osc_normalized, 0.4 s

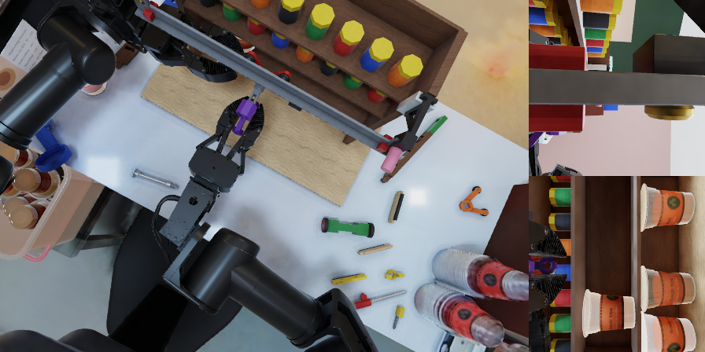R 471 7 240, 99 -1 -12, 1 100 0, 19. L 508 63 298, 1 -97 25, -100 -2 -1, 27. Camera 303 -47 840, 12 -4 -99, 47 -88 9

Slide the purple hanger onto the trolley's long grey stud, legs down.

[0.130, 0.000, -0.001, 0.000, 0.000, 0.000, 1.00, 0.000, 0.000, 0.000, 0.000, 0.000, 0.000, 1.00]
